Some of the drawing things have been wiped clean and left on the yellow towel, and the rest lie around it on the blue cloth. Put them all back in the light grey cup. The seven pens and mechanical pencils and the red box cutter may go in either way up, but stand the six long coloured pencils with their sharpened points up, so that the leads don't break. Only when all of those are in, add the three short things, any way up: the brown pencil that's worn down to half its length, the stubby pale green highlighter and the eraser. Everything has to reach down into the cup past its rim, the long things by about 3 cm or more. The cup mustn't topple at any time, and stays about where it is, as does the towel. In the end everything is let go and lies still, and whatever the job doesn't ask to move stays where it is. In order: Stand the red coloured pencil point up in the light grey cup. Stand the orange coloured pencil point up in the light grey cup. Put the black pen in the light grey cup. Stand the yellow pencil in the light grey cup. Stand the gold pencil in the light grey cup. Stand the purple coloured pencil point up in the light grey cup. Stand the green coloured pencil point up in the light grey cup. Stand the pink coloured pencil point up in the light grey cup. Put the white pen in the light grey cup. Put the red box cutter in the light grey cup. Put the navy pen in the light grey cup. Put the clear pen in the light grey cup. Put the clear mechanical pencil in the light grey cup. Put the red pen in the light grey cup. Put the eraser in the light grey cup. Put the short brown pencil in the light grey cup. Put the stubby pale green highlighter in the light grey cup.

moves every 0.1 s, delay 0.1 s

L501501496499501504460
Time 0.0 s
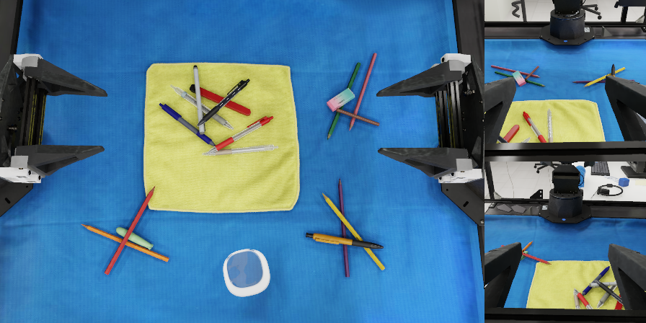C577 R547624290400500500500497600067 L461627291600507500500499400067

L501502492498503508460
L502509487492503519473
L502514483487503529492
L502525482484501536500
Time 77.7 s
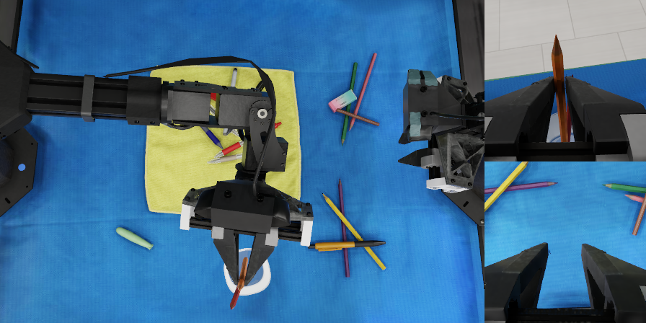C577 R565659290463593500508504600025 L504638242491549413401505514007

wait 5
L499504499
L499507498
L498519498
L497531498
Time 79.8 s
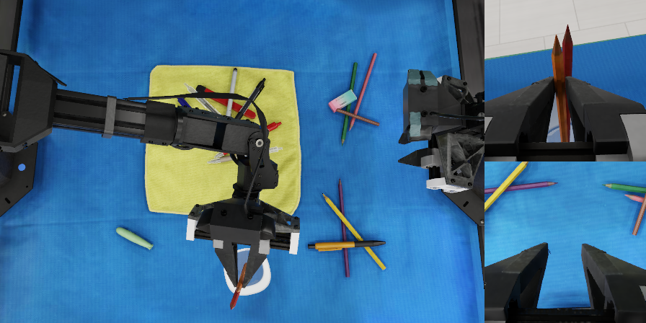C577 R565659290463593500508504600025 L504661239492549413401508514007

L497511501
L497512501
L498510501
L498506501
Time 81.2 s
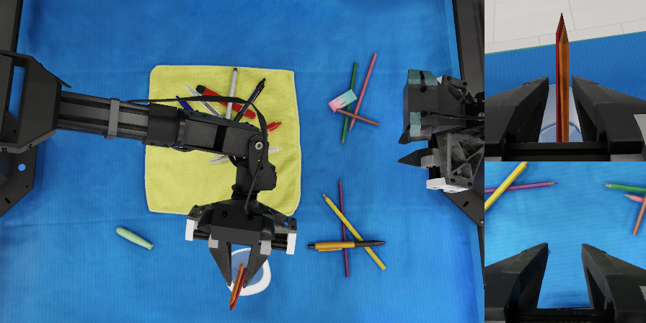C577 R565659290463593500508504600025 L503663240491549413401506514017

hold
R494498504499502500500 L502495506
R488497509498503500500 L505489512
R472496521491517497500 L499481527512495505500
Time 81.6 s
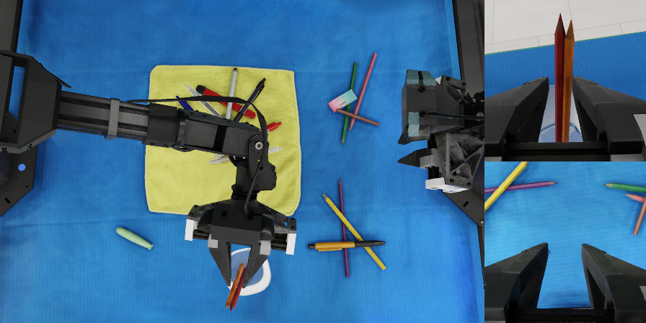C577 R564659291464593499509504600025 L502663240489548413401505515017

R460496530484530493500 L494475543524488509500
R453501536478540491500 L481472550532481507500
R453504536476544490500 L469476550535478505500
R452509536476545490500 L457486548534475503500
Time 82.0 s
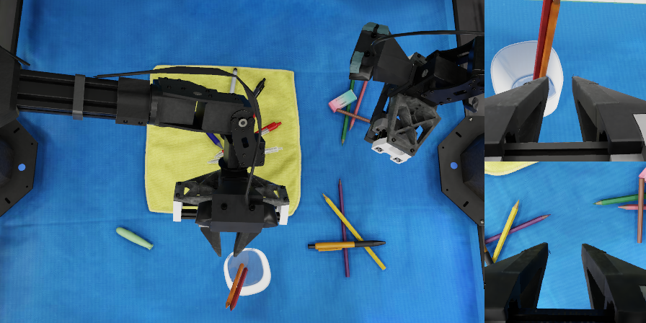C577 R550660302473596491551522583025 L496657254496573432401489494017

R452512536477545490500 L450492547532474501500
R453516535477544489500 L445497545528475497500
R453518534477544489500 L442500542526476494500
R455521533477544489500 L440503540523476492500
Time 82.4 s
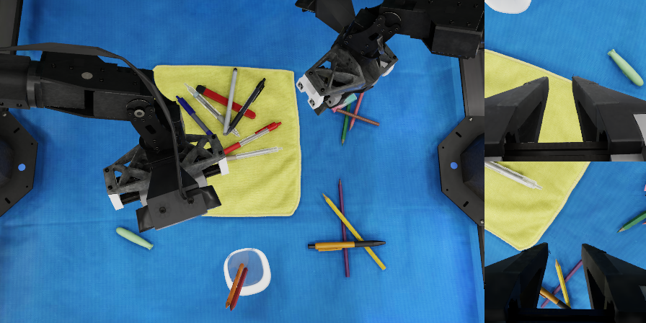C577 R533667314480595477590528534025 L477656270513592463409496459017

R457522531477545489500 L439506539522476491500
R461524529477545489500 L440507539519478489500
R464525527477545489500 L441508538517481488500
R471524522481536492500 L450508533512487491500
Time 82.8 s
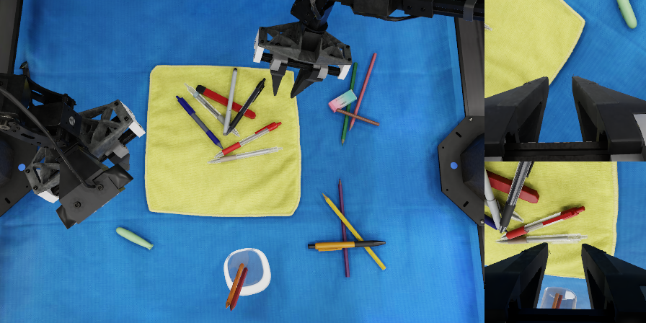C577 R519679324478590462596512473025 L455657283531595490425517436017

R477522518485528494500 L458508528508492494500
R484514512492516498500 L472507520505495498500
R488507508496508500500 L482506516503496500500
R493498505499504502500 L492505510502498501500
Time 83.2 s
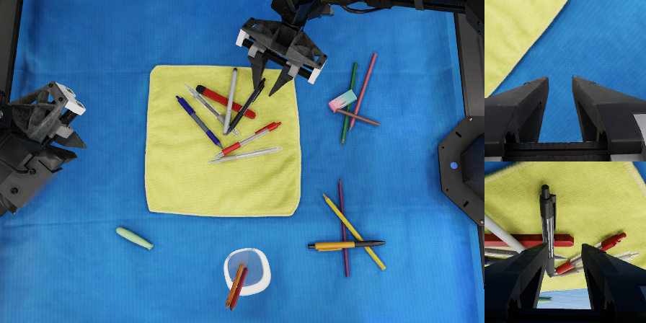C577 R514689328475586456587500450025 L443658289537593498431526433017

R496493503 L498504506
R497490503 L501503504
R498490503 L502503503
R499491503 L502503503
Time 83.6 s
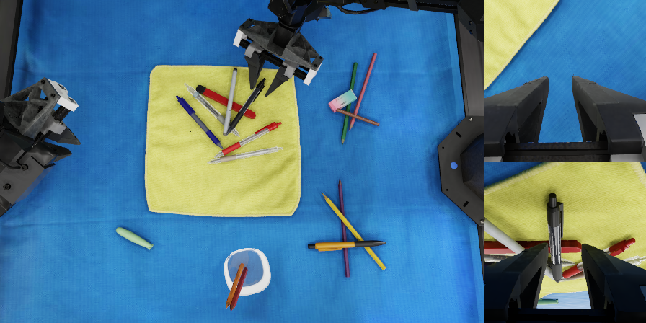C577 R513689328474586456586500449025 L441658289537593498431526433017

R498491502 L502503503
R498491502 L502502503
R498492501 L502501502
R499493501 L502500502
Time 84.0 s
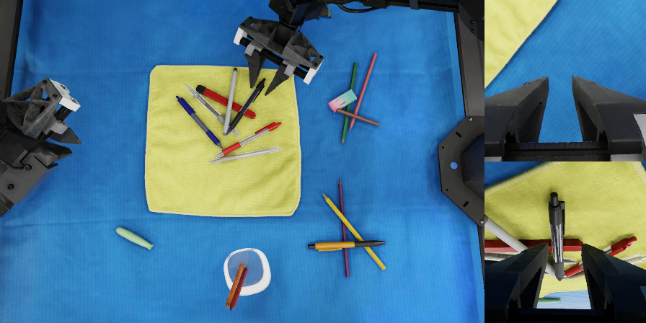C577 R513688329473586456586501448025 L442659290536593499431526433017

R500496501
R500498501
hold
hold
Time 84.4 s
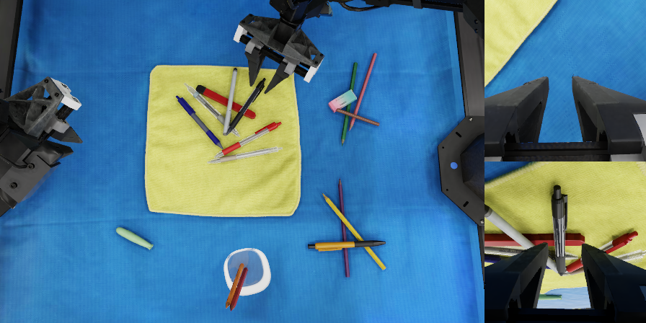C577 R513687329472586457585502448025 L442659290535594500431526432017

R499501500
R499502500
R497505501
R496508501500501500500
R496514501
R496520500499502499500
R498523499
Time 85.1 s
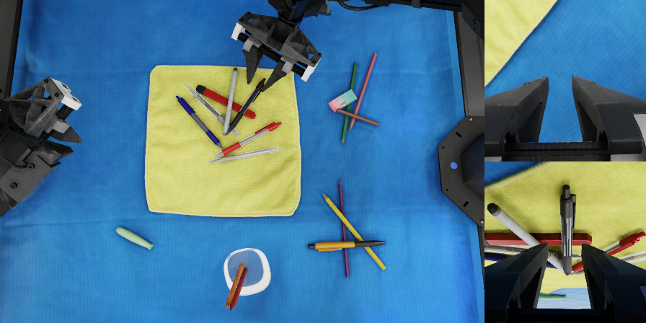C577 R511688330470586458584503447025 L442659290535594500431526432017

R499522498
R501519497
R502516496
R503514496
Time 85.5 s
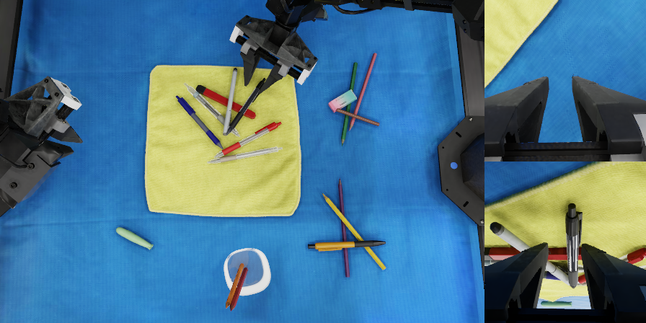C577 R510691331469586458584503445025 L442659290536593500431526432017

R503513495
R503512495
R503511495
R503511495
R503511495
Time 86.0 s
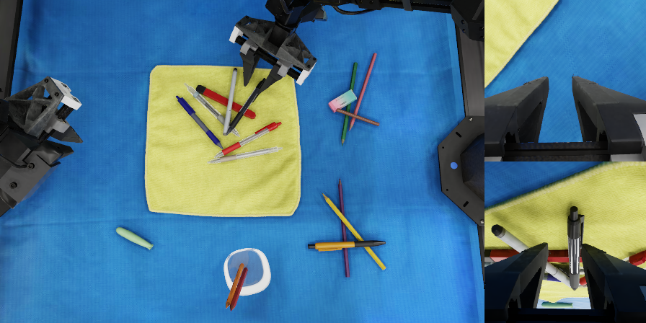C577 R510692331469586458584503445025 L442659290536593500431526432017

R503509497
R503506497
R501503497
R501502498
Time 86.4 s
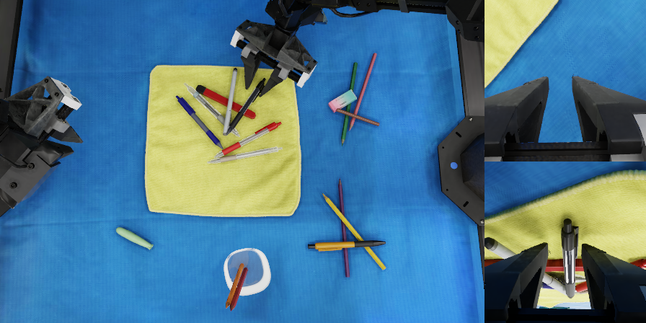C577 R511694330471586457584502446025 L442659290536593500431526432017

hold
R500500499500499500487
R500500500500500500487
R500503500500500500492
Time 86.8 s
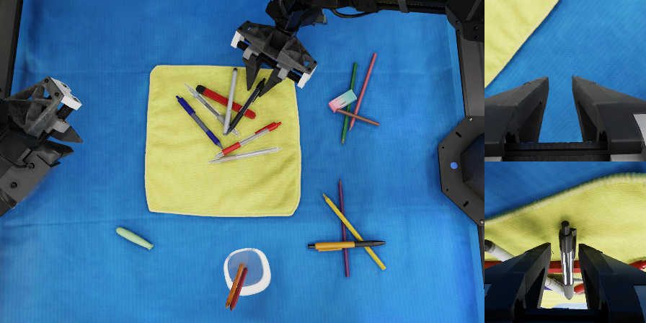C577 R511695330471586457584501446013 L442659290536593500431526432017

R499505500
R499505500
R500503499
hold
